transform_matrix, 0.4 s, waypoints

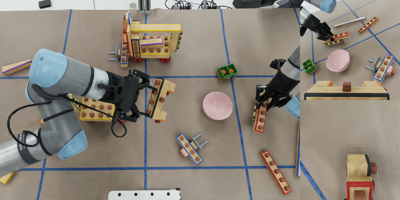R 427 -485 56, -39 15 -91, -36 -93 0, 32. L 389 -29 244, -1 -71 -70, -90 31 -31, 78. Camera 186 -21 805, 35 -1 -94, -2 -100 0
right matrix: 0.848 -0.358 -0.390 0.427 -0.326 -0.934 0.149 -0.485 -0.418 0.000 -0.908 0.056; gripper: 0.032
left matrix: -0.441 -0.898 -0.007 0.389 -0.626 0.313 -0.714 -0.029 0.643 -0.311 -0.700 0.244; gripper: 0.078

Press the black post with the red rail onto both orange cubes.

right matrix: 0.898 -0.325 -0.298 0.419 -0.249 -0.931 0.266 -0.414 -0.364 -0.165 -0.917 0.119; gripper: 0.000
left matrix: -0.440 -0.898 -0.008 0.388 -0.626 0.313 -0.715 -0.029 0.644 -0.310 -0.700 0.244; gripper: 0.038
